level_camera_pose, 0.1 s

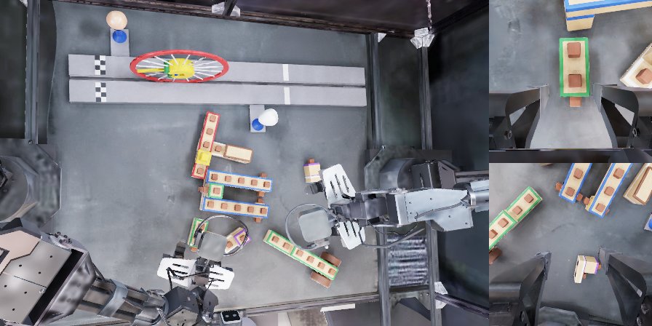R 337 686 -34, -20 98 -3, -33 -4 94, 50. L 112 829 -129, 11 87 49, 97 2 -26, 45. Camera 870, 27 96 7, 96 -27 0
R584671242480598497467496594050 L528707218511587549597502474045

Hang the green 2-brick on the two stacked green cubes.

R570677236492600498443497582050 L521693222511592537592504462050
